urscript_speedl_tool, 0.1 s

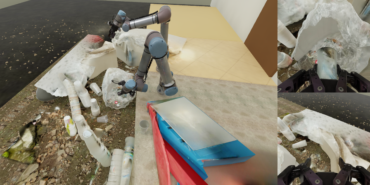R -339 678 1597, -54 83 -12, -32 -8 95, 87. L -164 991 1010, -32 83 46, 84 2 55, 61. Camera 1171, 0 69 72, 100 0 0

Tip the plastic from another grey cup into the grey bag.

speedl(in_tool([0.000, 0.000, 0.000, 0.00, 0.00, 0.00]), a=5) # right
rq_move(0) # right
speedl(in_tool([-0.025, 0.001, 0.053, 0.01, -0.41, 0.01]), a=5) # left
rq_move(197) # left
